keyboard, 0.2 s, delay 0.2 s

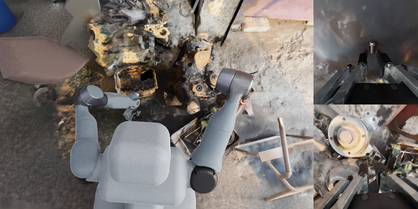R 386 1234 565, -13 94 32, 73 31 -61, 13. L -140 1543 487, 0 100 0, -89 0 46, 18. Camera 1575, 1 94 35, 100 -1 0

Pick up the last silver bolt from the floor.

R> f3 x13 L> f4 x1
